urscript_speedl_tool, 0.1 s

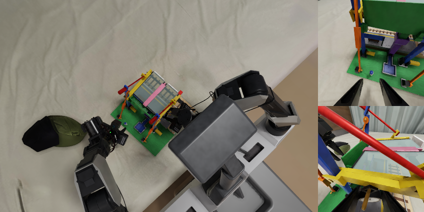R 33 927 166, -68 64 35, 46 1 89, 33. L -166 964 110, 23 86 45, 89 0 -46, 31. Camera 1060, 0 98 21, 100 0 0

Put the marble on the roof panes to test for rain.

speedl(in_tool([-0.002, 0.010, -0.001, 0.00, 0.00, 0.00]), a=5) # right
rq_move(124) # right
speedl(in_tool([0.000, 0.000, 0.000, 0.00, 0.00, 0.00]), a=5) # left
rq_move(170) # left
